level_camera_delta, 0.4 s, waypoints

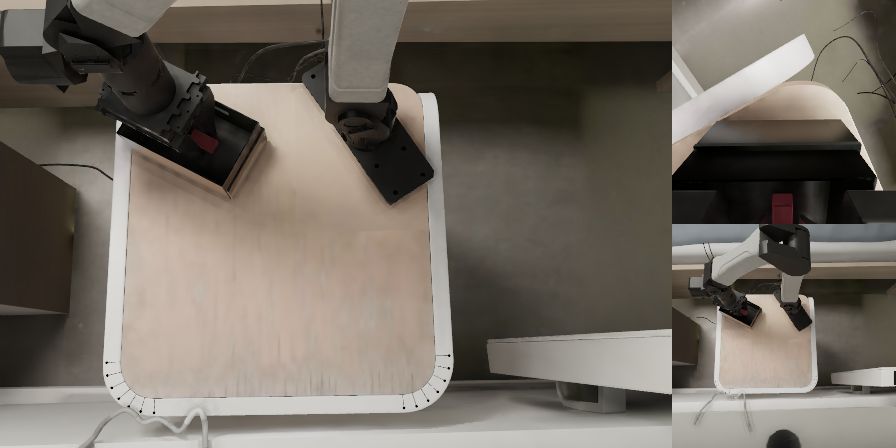R -154 648 245, 0 100 0, 46 0 89, 26. Camera 671, 1 98 21, 100 -1 0

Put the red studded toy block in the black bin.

R504463499499501498501
